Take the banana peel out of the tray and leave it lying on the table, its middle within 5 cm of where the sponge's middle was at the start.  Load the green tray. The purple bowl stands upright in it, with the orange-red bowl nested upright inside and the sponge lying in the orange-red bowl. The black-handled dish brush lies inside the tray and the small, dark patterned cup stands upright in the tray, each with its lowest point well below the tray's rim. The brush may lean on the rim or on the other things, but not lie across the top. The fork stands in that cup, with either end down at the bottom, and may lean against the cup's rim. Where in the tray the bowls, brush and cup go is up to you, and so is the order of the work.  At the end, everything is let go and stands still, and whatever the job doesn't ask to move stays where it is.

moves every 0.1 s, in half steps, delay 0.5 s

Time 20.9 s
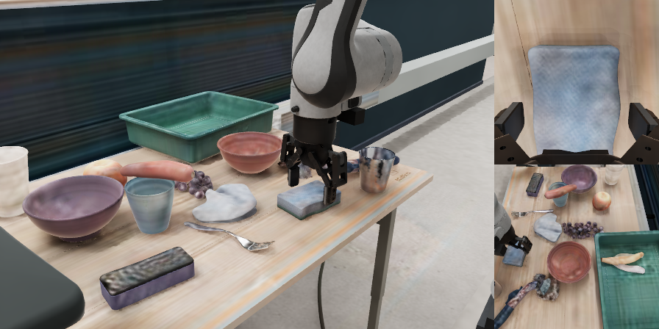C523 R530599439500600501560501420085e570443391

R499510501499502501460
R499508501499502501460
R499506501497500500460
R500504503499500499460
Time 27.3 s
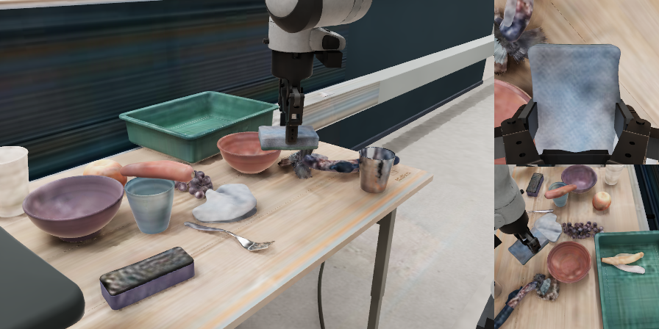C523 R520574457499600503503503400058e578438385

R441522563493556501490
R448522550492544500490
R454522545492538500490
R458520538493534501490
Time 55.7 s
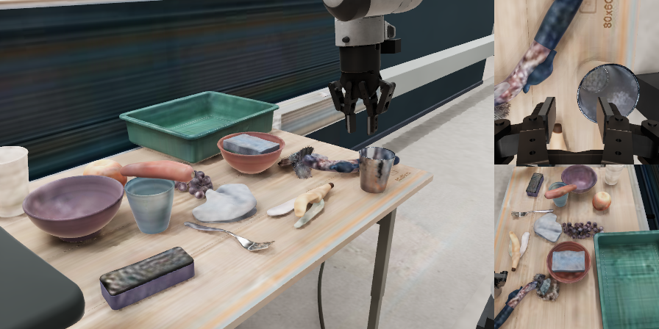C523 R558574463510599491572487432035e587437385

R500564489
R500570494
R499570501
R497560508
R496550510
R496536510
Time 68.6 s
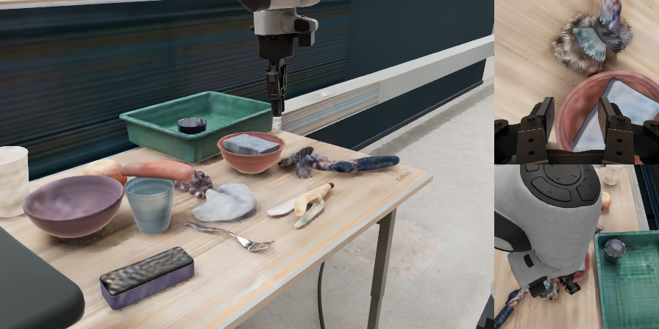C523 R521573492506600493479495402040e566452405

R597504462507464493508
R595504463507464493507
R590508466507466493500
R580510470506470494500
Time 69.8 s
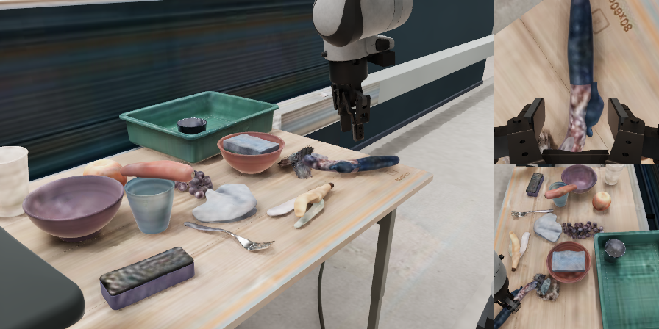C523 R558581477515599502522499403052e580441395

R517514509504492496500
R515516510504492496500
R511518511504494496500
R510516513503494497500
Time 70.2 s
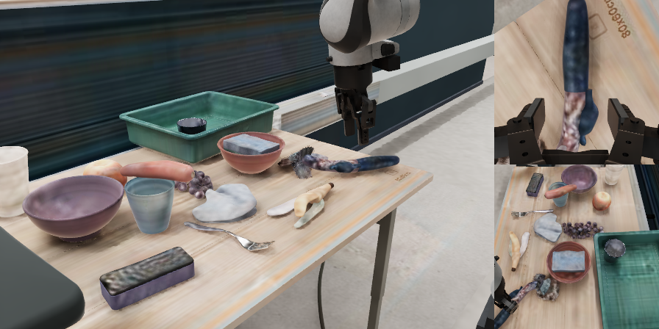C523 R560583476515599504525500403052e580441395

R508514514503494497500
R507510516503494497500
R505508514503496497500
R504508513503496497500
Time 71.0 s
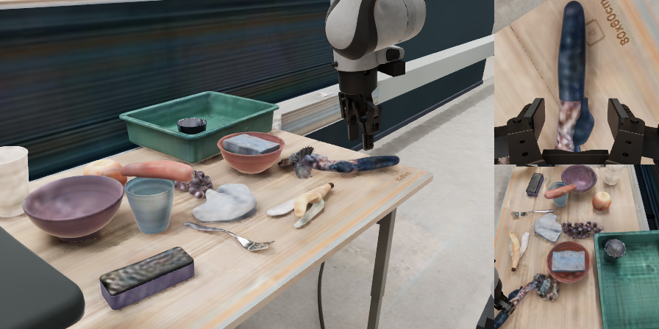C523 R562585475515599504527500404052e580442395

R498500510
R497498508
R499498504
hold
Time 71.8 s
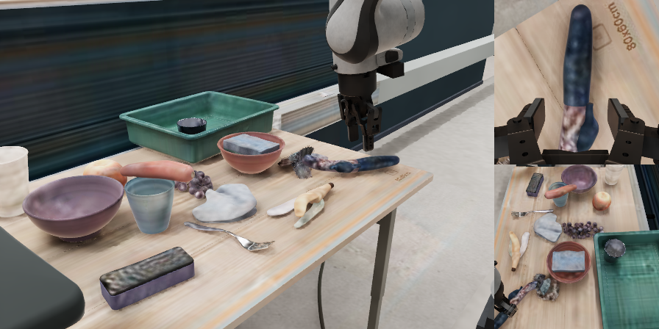C523 R562586477516598506529501404052e579442397

hold
hold
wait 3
R506528500
R511556500501502501500
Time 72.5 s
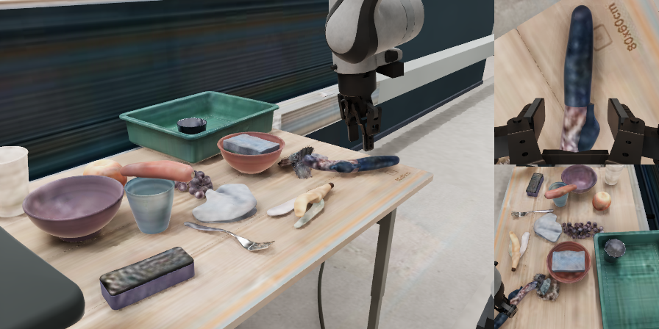C523 R562586477517598505529500404052e579443397

R513562502
R511568503
R511564503
R506548506
R503534509
R500520508
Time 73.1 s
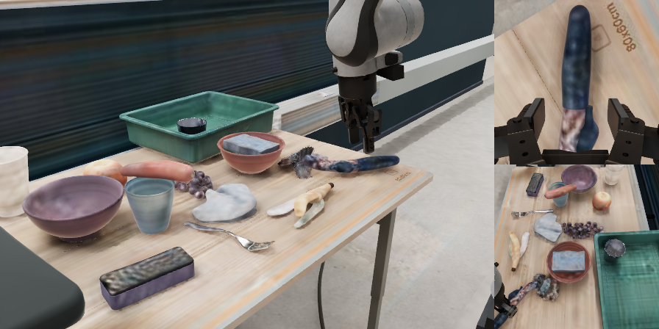C523 R563589477517598505528500404052e578444398

R498510510
R497504508
R497504508
R497504506
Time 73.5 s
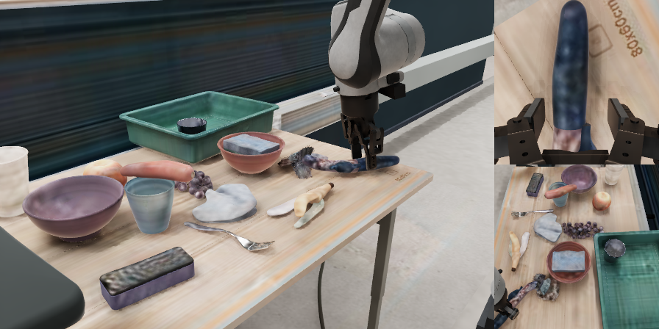C523 R565597476518598505528499404052e575447404

R497504506
R497504503500502503460
R497504500500502503460
R496504499500500503460
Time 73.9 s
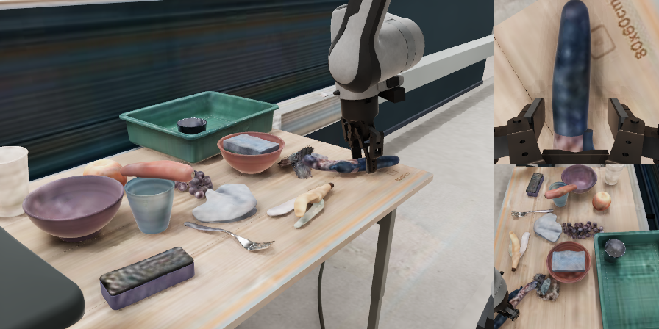C523 R565599477518598505528500404052e574448405

R494502500499500501466
R496502499499500501471
R496502499500500500471
R496502499500498500471
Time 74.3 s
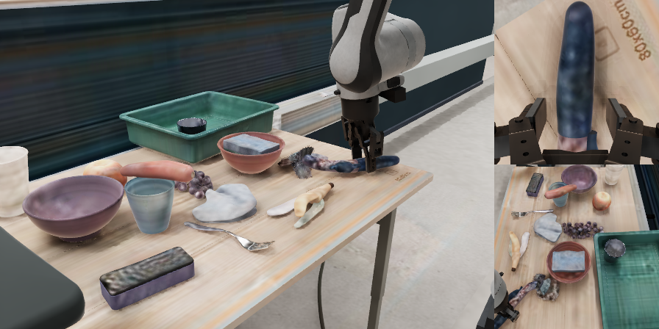C523 R565599477517598506528501404042e575449405

R497502497
R497502497
R497502497
R497502497
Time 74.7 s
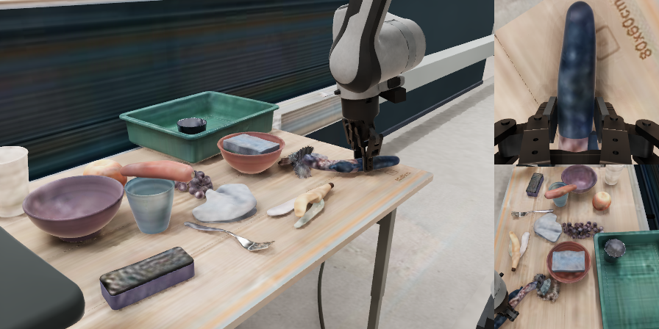C523 R565599478517598506527501404029e575449405

R511480503
R525456506
R542414512
R558372516
R558346514
R548334506
R533366496
R524404488
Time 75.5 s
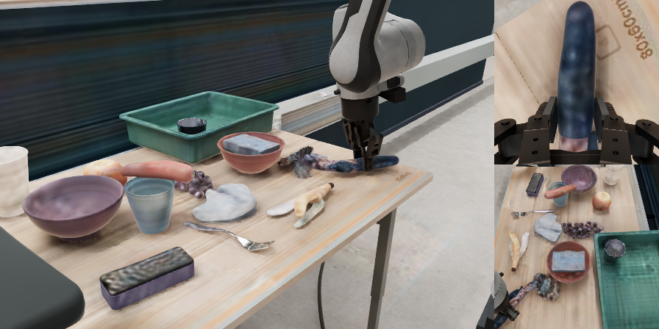C523 R565598478517598506528501404029e576448404

R521444485
R524472482
R524484482
R524484482
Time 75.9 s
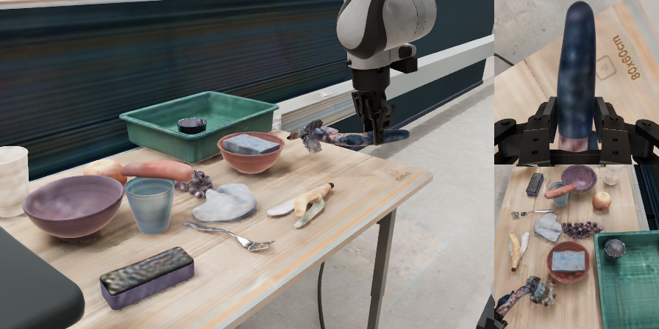C523 R570582482516598506527501404029e582442397

R524482485
R523482486
R523480489
R517482492
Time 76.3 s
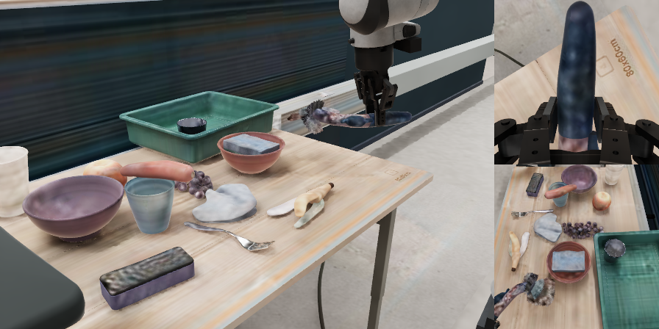C523 R570575482515599506527502404029e586439391

R510484493
R504490496
hold
hold
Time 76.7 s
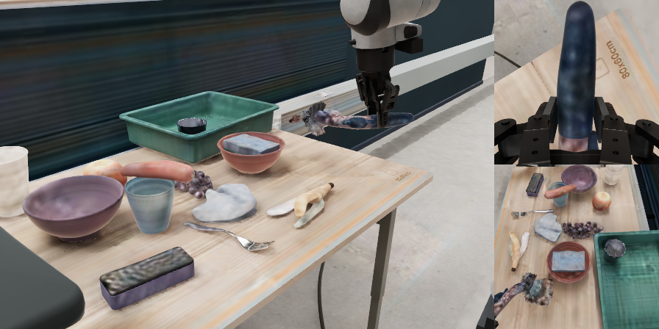C523 R572575481516599505527501404029e586439391

R499506501
R499506504
R499506504
R499506504
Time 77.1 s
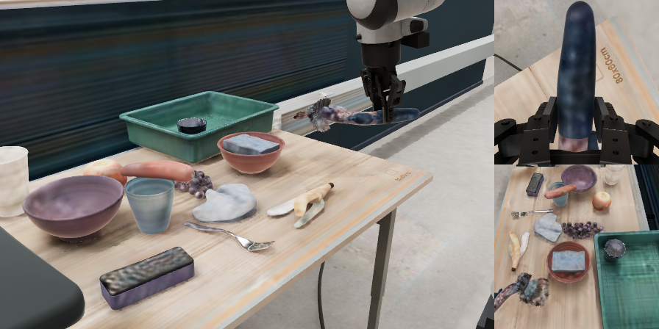C523 R574572480516598506528501404029e588438389

R499506504
R499506504
R499506504
R499506504
R499504504
R497502506
R497500506
R496500507
R496498507
R497498506
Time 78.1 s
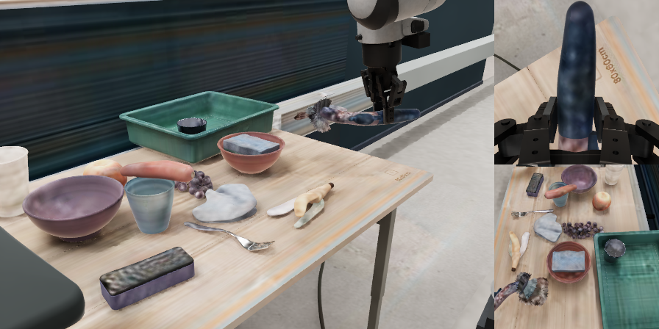C523 R574573479516598505528501404029e588438388

R499500504
hold
hold
hold
hold
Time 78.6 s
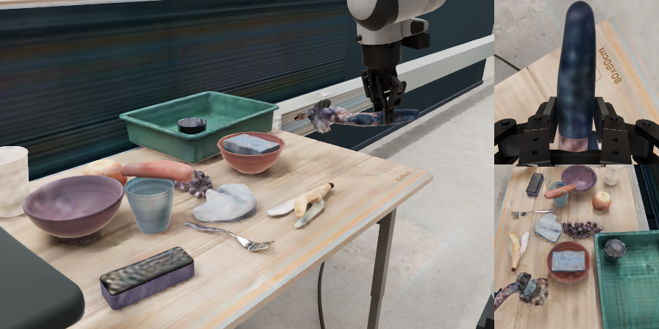C523 R574573480517598506528501404029e588438389

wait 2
R477498511
R454498522500496500490
R430498534501494501490
R415500541500494500490
R409504544499494501490
R407504543
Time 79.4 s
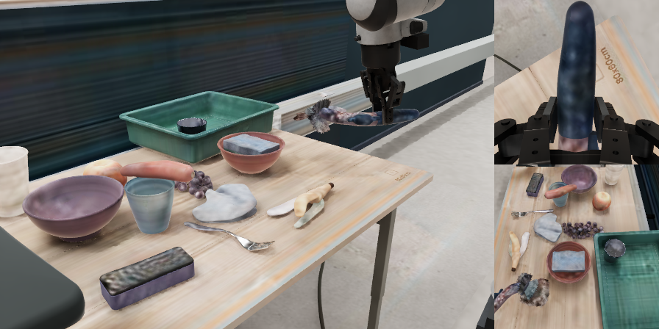C523 R573573480517598506527501404029e588438389

R409504544496496501490
R410502543496496501490
R410502543497496503490
R410500543
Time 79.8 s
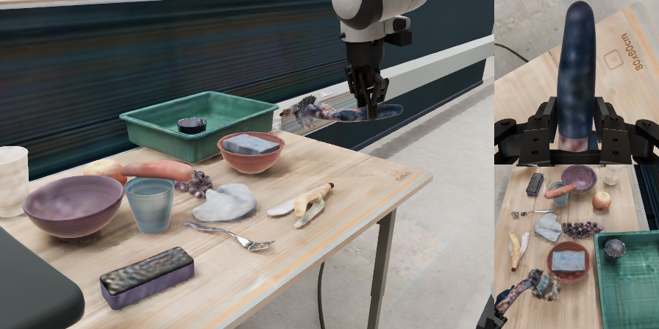C523 R564572485516598509531504405029e585439392

R410500543497498503490
R410498543497496503490
R409498544497496503490
R409498544497496503490
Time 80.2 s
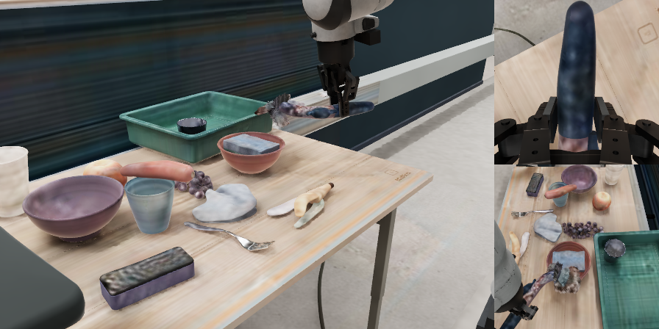C523 R551572492516598511535505406029e578443397

R409498544
R406498544497496503490
R407498543497496503490
R406498544497496503490
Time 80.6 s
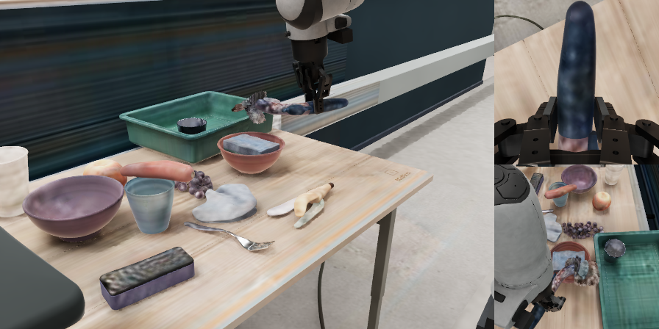C523 R538572499515598513538506408029e572447402

R407496545494496503490
R407496545496496504490
R406496547497496503490
R405496548497494503490
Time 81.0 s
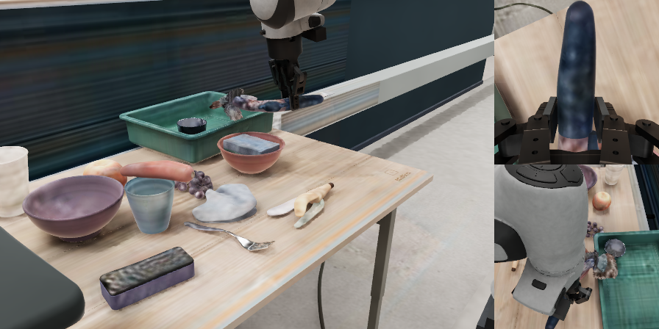C523 R525572506514598514541507409029e567453407

R405496545497494503490
R403494547496494504490
R402494548496494504490
R403494550496492504490
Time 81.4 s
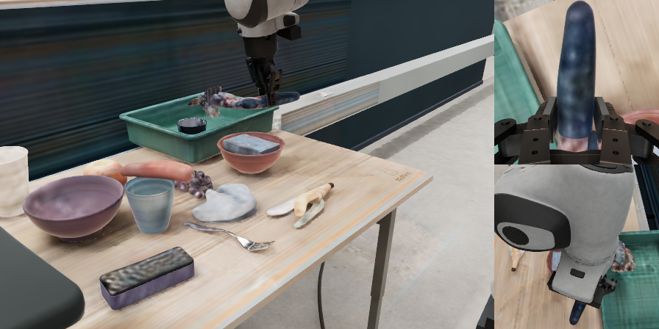C523 R512572512513598516544508411029e561460412

R403500550497492503490
R403508550497490503490
R420534539496490504490
R439556529496490504490
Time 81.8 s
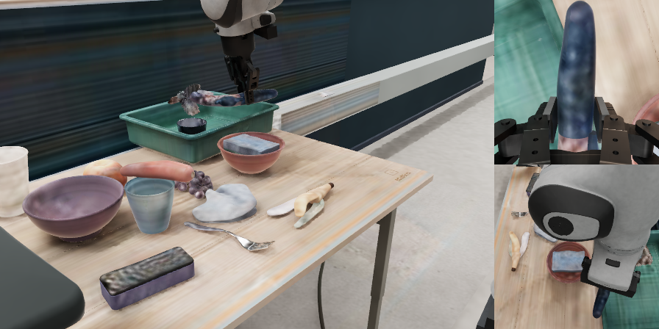C523 R499572519513598517546509412029e555469416

R464578515496490504490
R483586505496492504490
R492578500496492504490
R497558500497494506490
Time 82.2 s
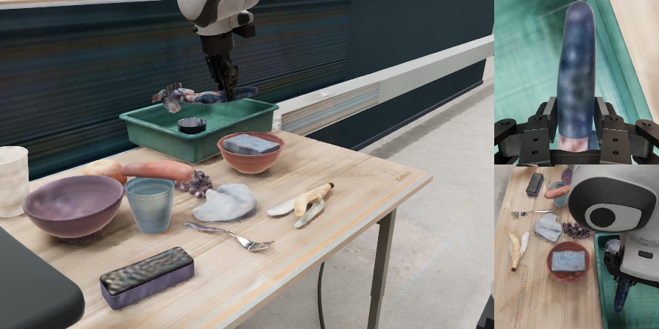C523 R487573525513598518548510413029e550482421

R500540503497494506490
R504526507497496506490
R507522507497496506490
R506510506497496506490
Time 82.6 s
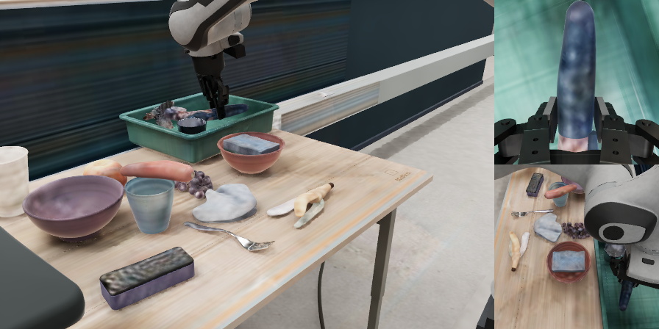C523 R483587527513598518549509413029e547495424

R501500504497496506490
R500492503496496504490
R499492501496496504490
R499492501496496504490
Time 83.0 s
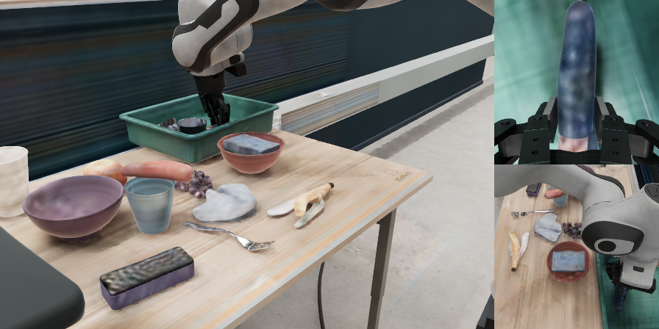C523 R484596527513598518550509414029e546500425

R499492501496496504490
R499490501497496503515
R499490501499496501515
R497492500499498501515
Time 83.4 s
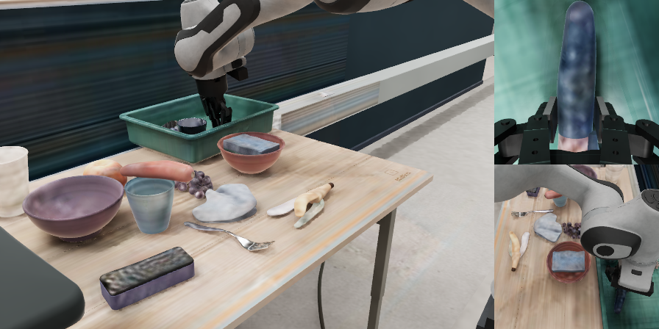C523 R485598528512598518550510414029e547501426

R497492500500498500508
R500496497
R501498496
R501500496
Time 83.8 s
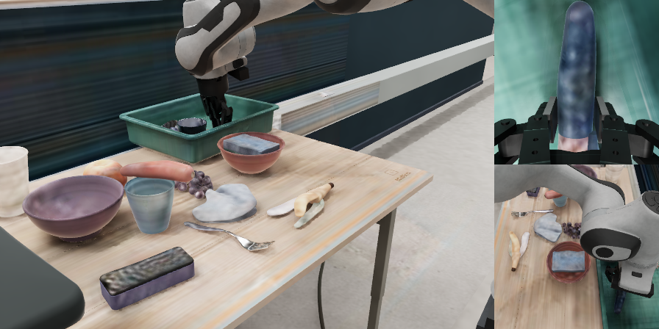C523 R485598528511598517550509414032e547501426

R501500496
R501500496
R501500496
R501500496
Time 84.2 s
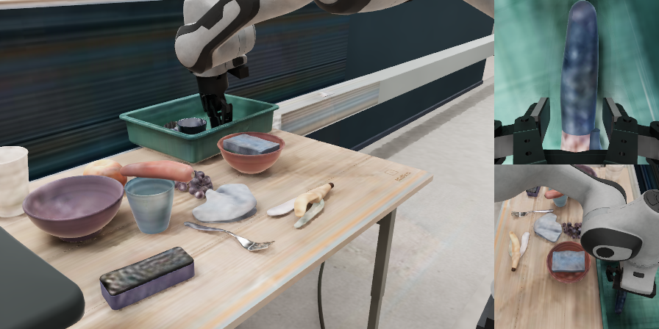C523 R484597528510598517551510415044e547500426

R499474493
R494448491
R494416491
R497396491
R502378493
R506372492
R509386492
R509404492
R509446492
R507480493
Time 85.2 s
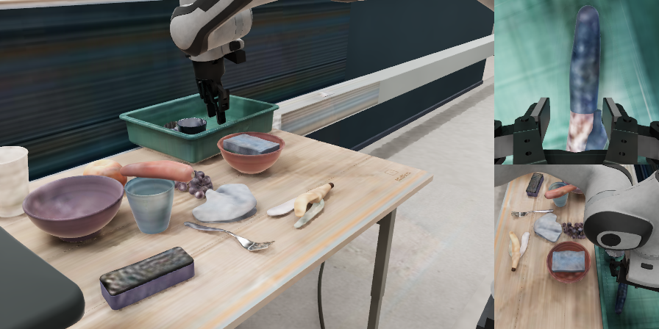C523 R482585528510598517551510415044e547495424

R507504496
R507514496
R506512497
R503508500
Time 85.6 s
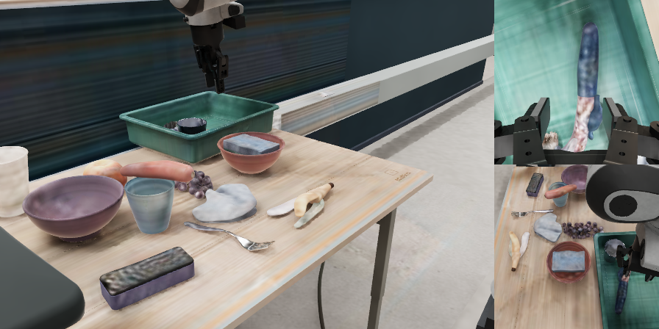C523 R482567528510598517551510415044e548487422

hold
R499498504
R499498504
R497498503
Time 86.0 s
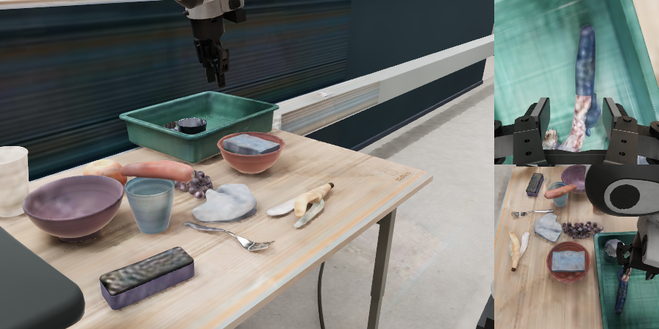C523 R483565527510598517551509415044e549486422

hold
hold
hold
R495498474500498503500
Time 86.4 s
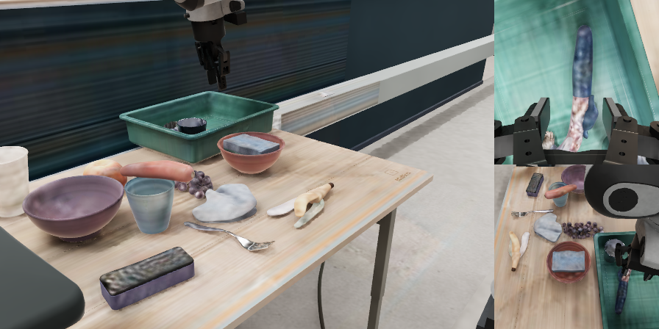C523 R483566527511598516551509414044e549486422

R489496452
R485494422501496504500
R484488401500496506500
R487486390500496506500
R490484384500498506500
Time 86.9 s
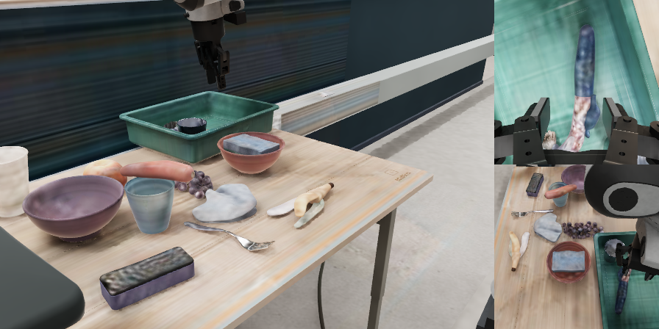C523 R483566527510598517551510415044e549485421

R492486382500500506500
R492488385501500507500
R490490387503498506500
R489490388503498506500
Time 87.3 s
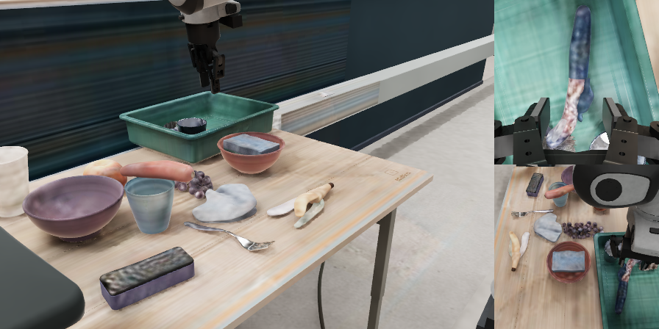C523 R479566519507598519555512417044e549477417

R486488391503498506500
R486488394504498504500
R484486395504496504500
R484486398506496506500
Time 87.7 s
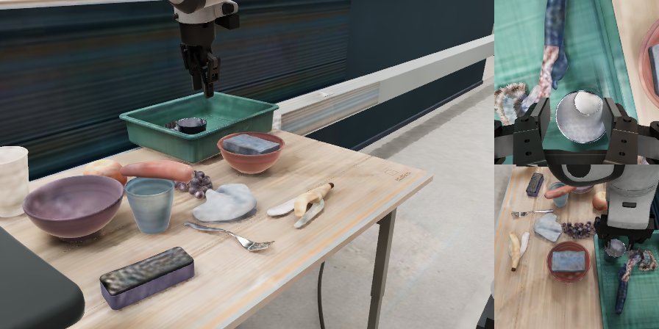C523 R476565504502598519557514419044e551465409

R483486397506496506500
R483486397507496504500
R483486399507498504500
R480484399506496506500
